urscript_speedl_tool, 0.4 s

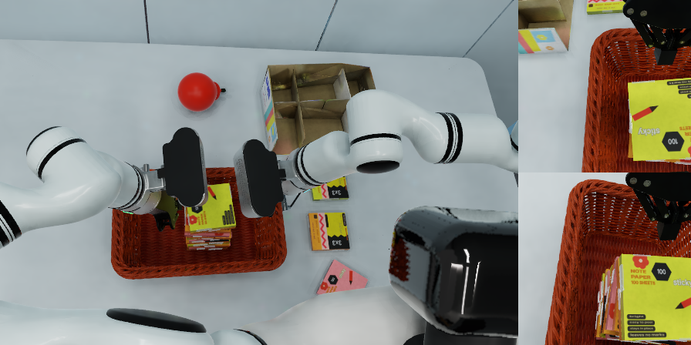R 91 759 287, -34 94 9, -17 -16 97, 0. L -26 759 266, 28 94 21, 17 17 -97, 0. Camera 928, 14 91 40, 99 -15 0

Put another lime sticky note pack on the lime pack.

speedl(in_tool([-0.002, -0.008, 0.050, 0.00, 0.00, 0.00]), a=5) # right
rq_move(255) # right
speedl(in_tool([-0.002, 0.007, 0.049, 0.19, -0.01, 0.07]), a=5) # left
rq_move(255) # left
